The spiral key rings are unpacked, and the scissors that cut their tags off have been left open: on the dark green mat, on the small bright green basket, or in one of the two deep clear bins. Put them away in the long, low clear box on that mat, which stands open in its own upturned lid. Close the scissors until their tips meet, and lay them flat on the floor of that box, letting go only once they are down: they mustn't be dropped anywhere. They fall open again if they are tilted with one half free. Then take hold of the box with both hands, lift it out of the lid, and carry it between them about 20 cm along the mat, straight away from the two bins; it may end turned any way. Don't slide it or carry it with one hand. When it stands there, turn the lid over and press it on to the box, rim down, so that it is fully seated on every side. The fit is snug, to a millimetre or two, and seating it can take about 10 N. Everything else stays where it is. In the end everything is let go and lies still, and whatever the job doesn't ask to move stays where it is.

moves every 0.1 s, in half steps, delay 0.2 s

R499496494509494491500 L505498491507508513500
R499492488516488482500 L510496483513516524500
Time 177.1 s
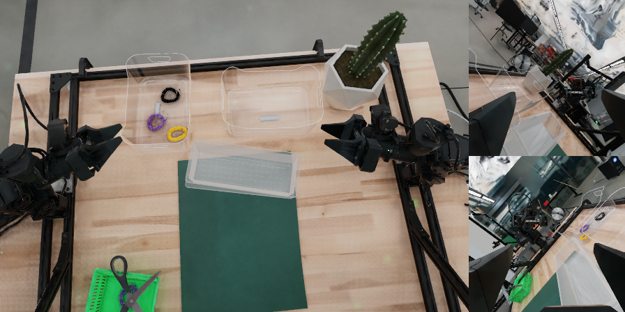C573 R542689323402497518511572568080 L434686321587488548523424439081

R498486480530478467500 L518490470524528541500
R499482474539472458500 L523488460528536554500
R499478472544468453500 L525486455531540560500
R499480472544468453500 L525488457531540560500
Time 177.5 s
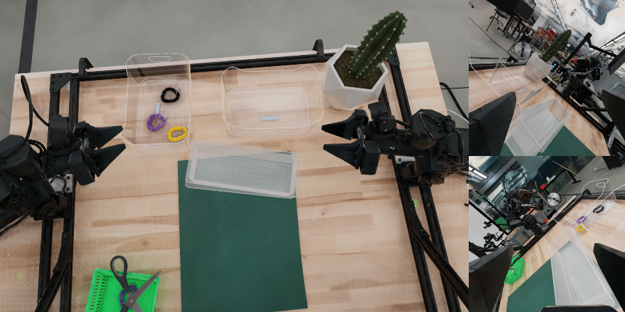C573 R542687320401511508514560579080 L435685317594502535529437428081

R499480474543468455500 L523490458531540560500
R499482472544468453500 L523490458531540560500
R501480474544470453500 L523488458533540560500
R501480476544470453500 L521488460533538560500
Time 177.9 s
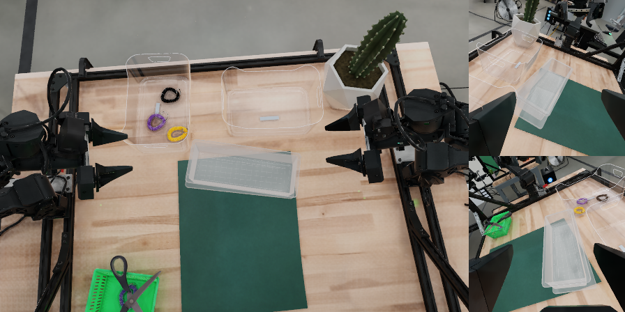C573 R542682315409542495508529595080 L439683309592537513526467409081

R500486482534476464500 L516490470527530547500
R500488486525480473500 L513494477518524536500
R501496494512490485500 L507498489508512519500
R500500498505498494500 L502498496504504504500
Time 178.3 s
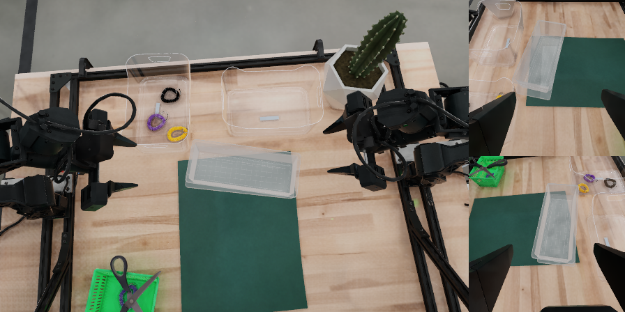C573 R542679311428569494494503600080 L442681303573568503511493401081

hold
hold
hold
hold
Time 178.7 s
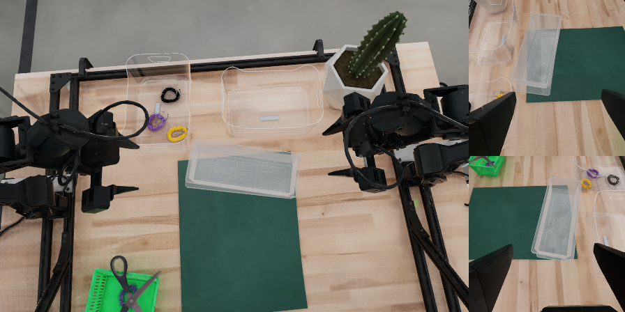C573 R542679310431572494492500600080 L443681302570571502507496400081

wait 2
L497508473499500510500
L492518447500502518500
L484532408499504530500
L481542383497504540500
L481544369499504542500
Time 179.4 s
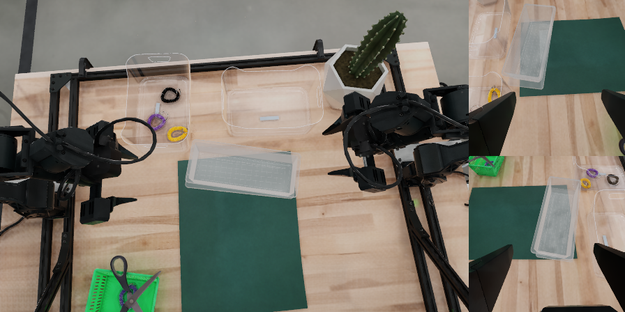C573 R542679310431573495492500600080 L441683294564577501506496400081

L480546371499504542500
L481544369499506542500
L479546369499506544500
L479544369497504544500
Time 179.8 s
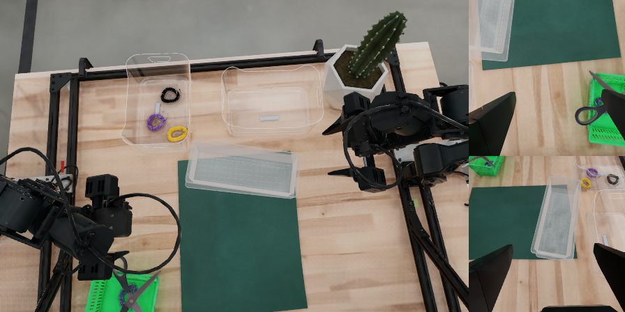C573 R542679310431573495492500600080 L437691269539592499504497400081

L479544369497504544500
L484536395498504534500
L489526422499504526500
L496514461501502512500
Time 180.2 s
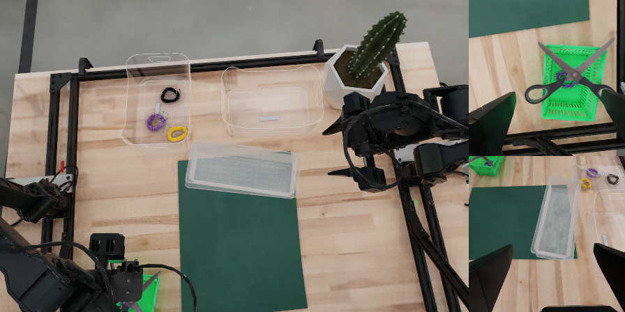C573 R542679310431573495492500600080 L432700241506600496502496400081

L498506486
hold
hold
hold
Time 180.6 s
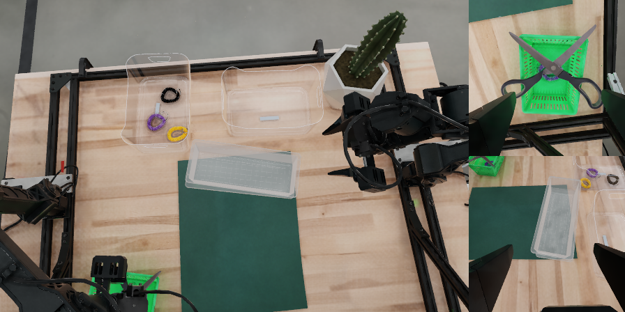C573 R542679310431573495492500600080 L432702236501600497501497400081

L500518502500502500500
L500536502500504502500
L502560500500506502492
L502572498498508500492
L502576500498506500495
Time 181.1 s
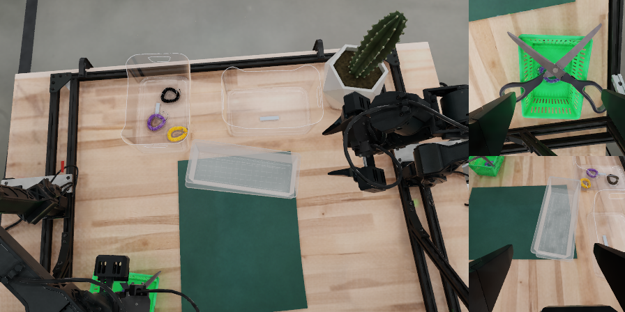C573 R542679310431573495492500600080 L432707236501600497500497400079

L500572500
L500554498
L500540498
L500528498
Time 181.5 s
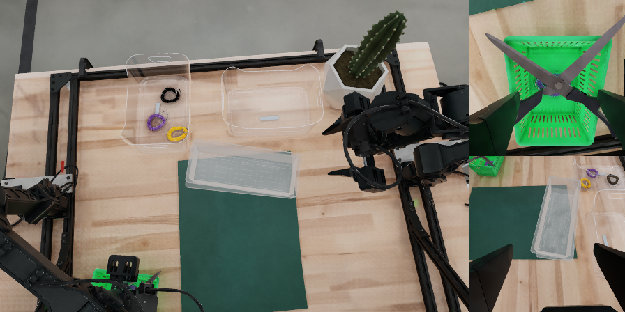C573 R542679310431573495492500600080 L433722237501600496497496400073

L500522500
L492512501502500500493
L486504500502500500493
L480502500500500500486
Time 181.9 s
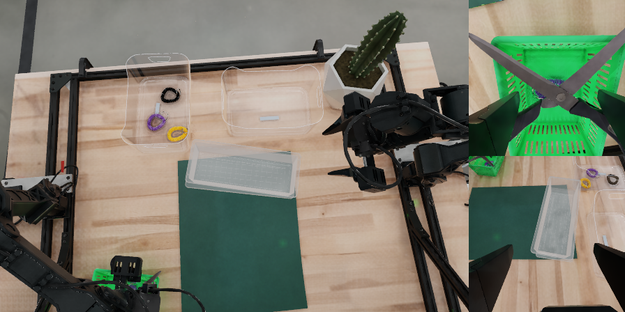C573 R542679310431573495492500600080 L432726237501600496496496400072

L480500502500500500490
L482500502500500500485
L484500500500500500490
L486502500500500500485
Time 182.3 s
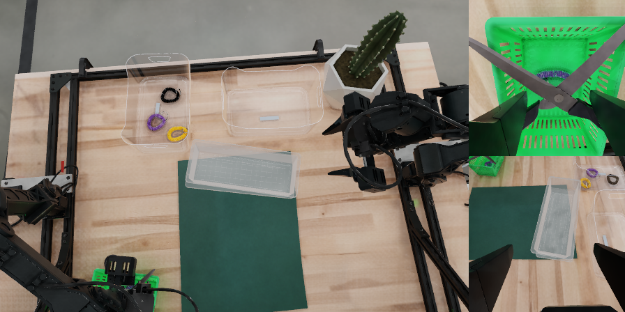C573 R542679310431573495492500600080 L429727237501600496497496400056

L490500501500500500489
L492500501500500500484
L492500501500500500489
L494500501500500500484
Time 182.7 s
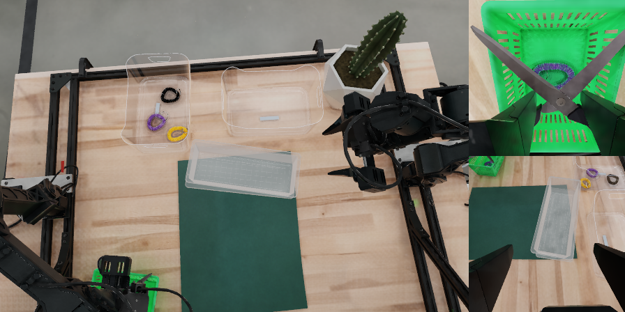C573 R542679310431573495492500600080 L426727237501600496497496400038

L496500500500502500489
L500500500500500500483
L500500500500500500487
L500500500500500500481
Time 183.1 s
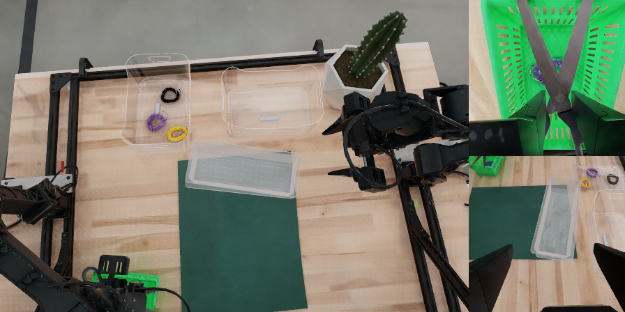C573 R542679310431573495492500600080 L425727237501600496497496400021

L500500500500500500482
L500500498500500500482
hold
hold
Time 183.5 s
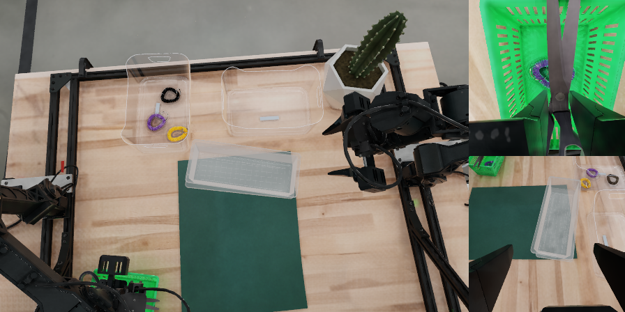C573 R542679310431573495492500600080 L425727237501600496496496400019

hold
hold
L500500500500500500519
L500500500500500500519
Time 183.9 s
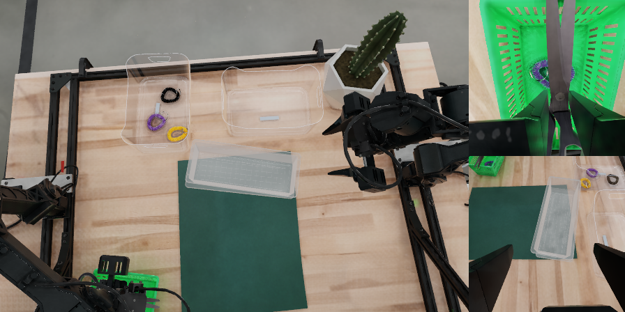C573 R542679310431573495492500600080 L425727237501600496496496400018

L488500503500502500524
L475500505500506500511
L469500507500504500505
L471500505
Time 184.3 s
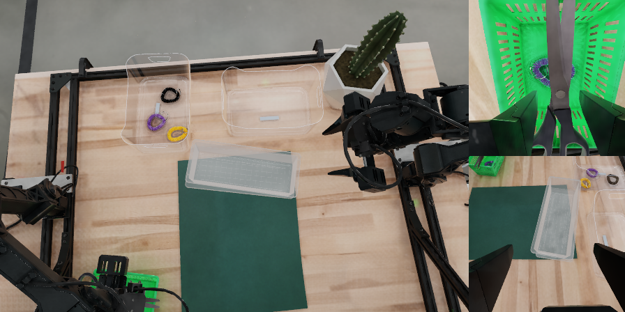C573 R542679310431573495492500600080 L424727237500600496495496400041

L484500502500500500486
L494498501500500500486
L500500500498500500477
L500500500498500500484
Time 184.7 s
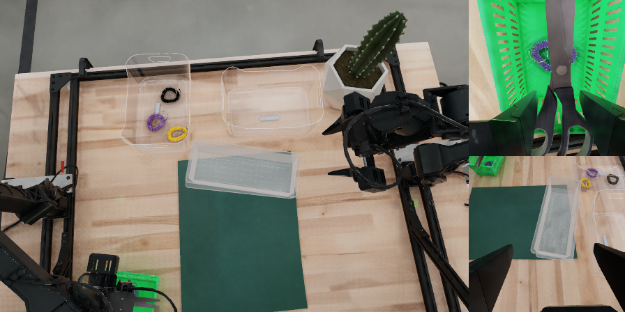C573 R542679310431573495492500600080 L419727238500600497494497400035

L500500500500500500472
L500500500500500500472
L500500500500500500472
hold
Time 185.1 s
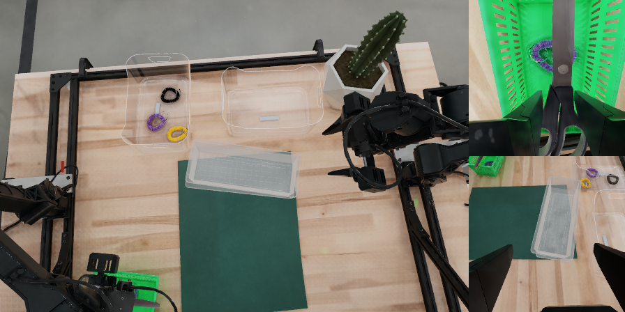C573 R542679310431573495492500600080 L419726238500600496494496400029

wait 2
L500478500
L500456500
L519440514
L533440532
L558462559498500498490
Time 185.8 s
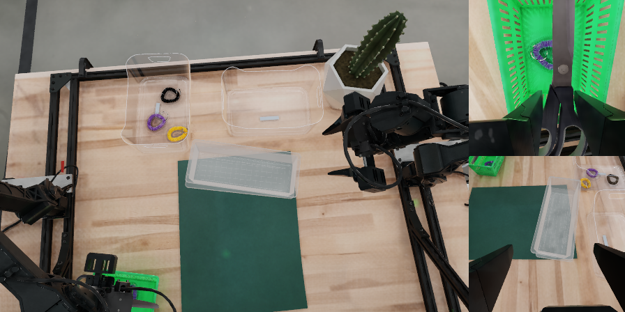C573 R542679310431573495492500600080 L420721238500600496494496400029

L574484577498498496490
L583498588
L585496588
L585496586500500496490
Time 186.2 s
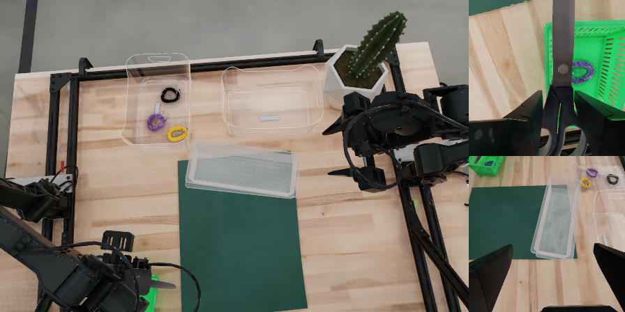C573 R542679310431573495492500600080 L432715251502600495495495400029

L583496586
L583496584500498496490
L585496586
L585500586
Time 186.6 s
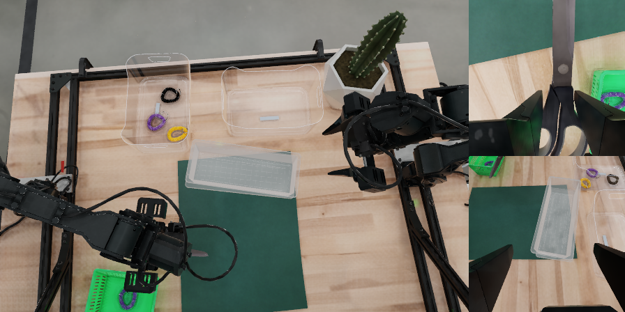C573 R542679310431573495492500600080 L449714268504600495495495400029

L585500588500498498490
L585500586500498496490
L583500586
L583502586502500496490
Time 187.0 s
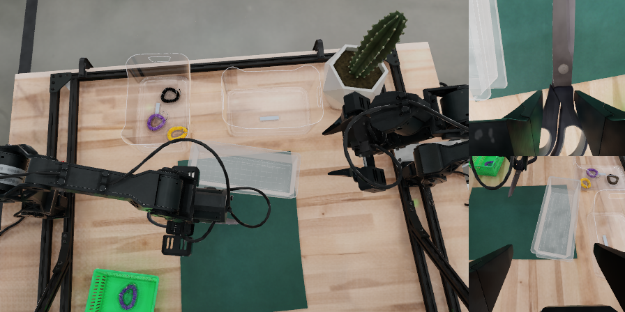C573 R542679310431573495492500600080 L466715286505600495497496400029

L583504586
L585502586502498496490
L585502588
L567502570
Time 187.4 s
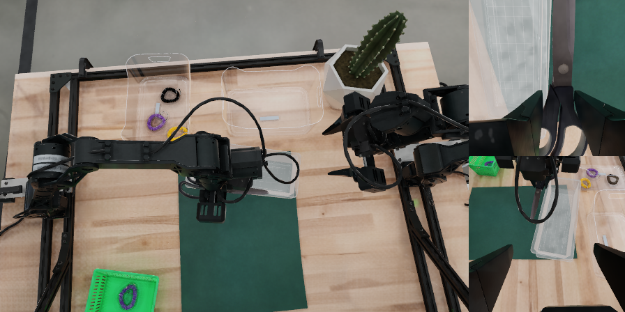C573 R542679310431573495492500600080 L482716303508600496497496400029

L548500552502500498490
L524502523
L509500507
hold
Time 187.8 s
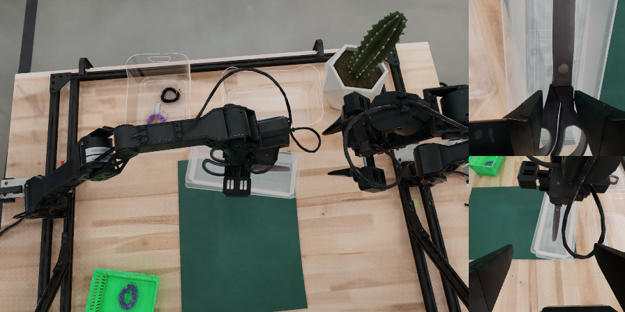C573 R542679310431573495492500600080 L494717315509600497498497400029

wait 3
L490516499499510508490
L482536498498520514490
L484544498499516512490
L492544497499508508490
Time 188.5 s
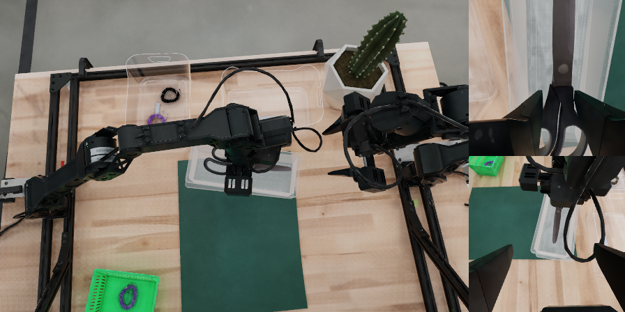C573 R542679310431573495492500600080 L494719316506600497494497400029

L498540498
L500540500
L500540500
L500540502
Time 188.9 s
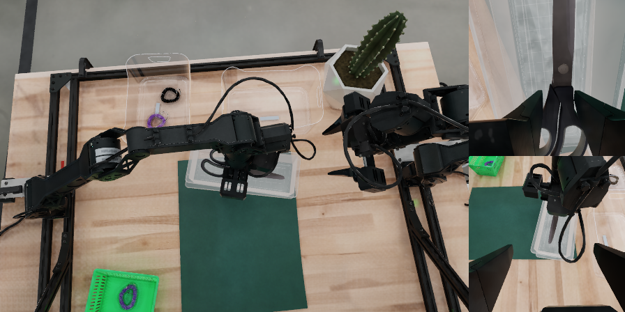C573 R542679310431573495492500600080 L492727316501600496488496401029

L500536500
L500536500
L500528500
L500522498
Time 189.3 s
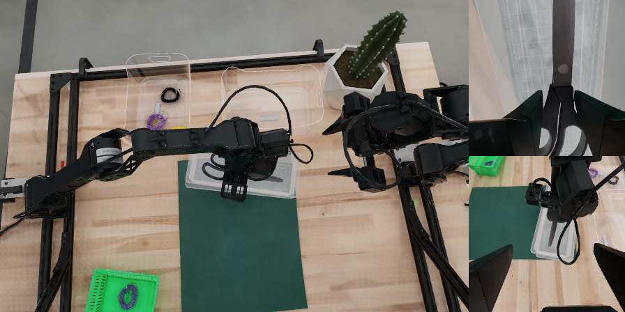C573 R542679310431573495492500600080 L492735316501600496488496401029

L502516498
L502518498
L500512500
L498506500
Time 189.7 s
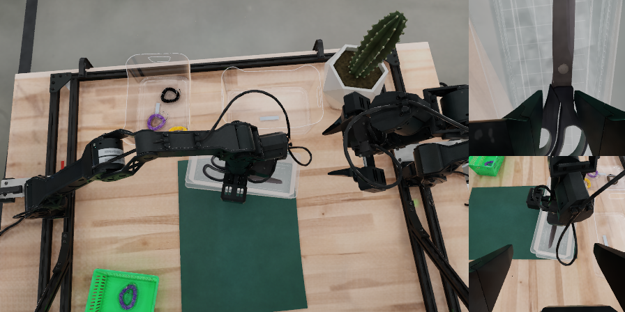C573 R542679310431573495492500600080 L492739316501600496488497401029

L498506498
L498506500
L498506500
L496506500
L498504500
L498506500
L498504500
L498504500
L498504500
L498504500
L498504500
L498504500500500500514
L498502500500500500506
L496504500
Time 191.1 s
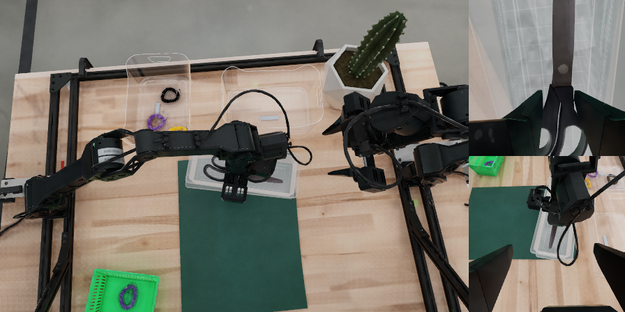C573 R542679310431573495492500600080 L493739316502600496489496401029

L498506500
L498504500
L498504500
L498504500
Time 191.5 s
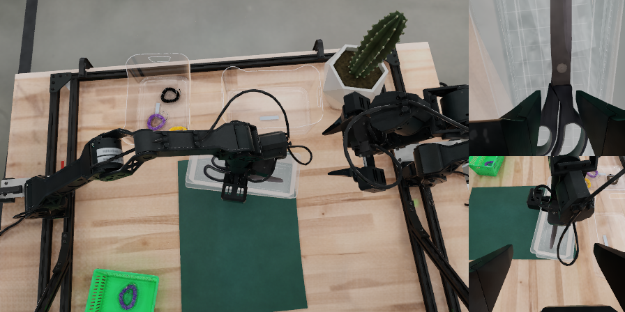C573 R542679310431573495492500600080 L493738316502600496489497401032

L498504500
R498508502493512495495 L498484500
R496518502485524488495 L498462500500500498500
R492536501474542477486 L500428500
R490546501467556470488 L502398500501500494500
R490550501463562468482 L496400502501486492500
R490550499463562470488 L480418502500472496500
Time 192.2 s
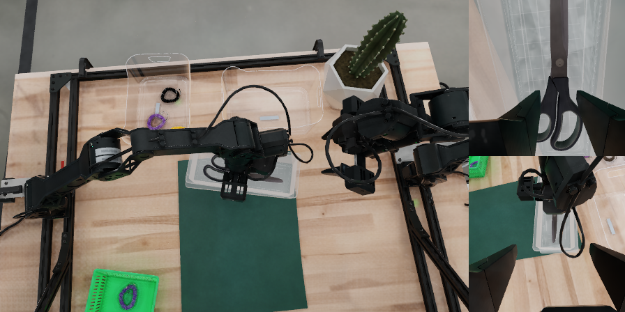C573 R540684310439579499514512598069 L492731316502600496489497401033

R488550501467564470483 L467448506498446496500
R488550501469566470488 L453468509498426496500
R490550501475568471493 L443486508498412500505
R490550501477568471500 L439490509498406500505
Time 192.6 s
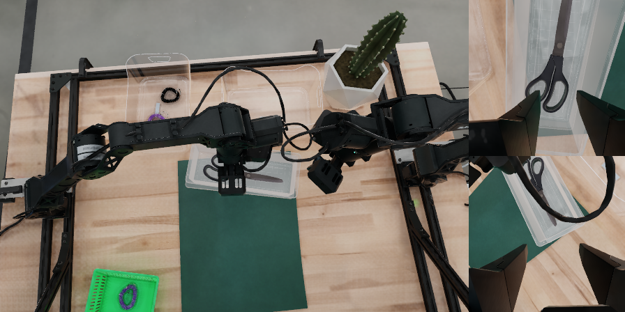C573 R538693310458591502558525577048 L487717316504600497514497401033

R490550501481570470500 L437492509496404500506
R488550501483570470500 L438492511496404498500
R488550499487570470500 L439492509496404500500
R488550499487572470500 L438492511498404500500
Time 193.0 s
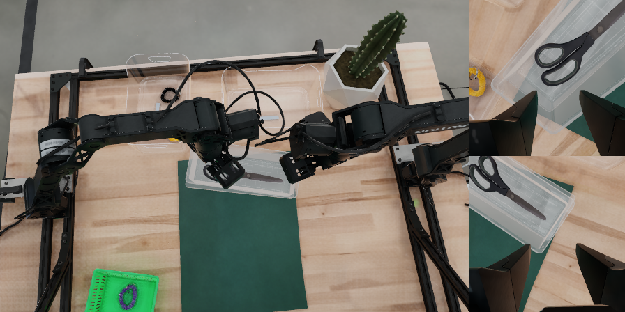C573 R535703310479598503591518537045 L475716316504600499571497430039

R490538499491558477500 L451492507498422500500
R494528499494544483500 L463494506498442498500
R498514498497520492500 L483494504498472498500
R500506500498506498500 L496494500500490498500
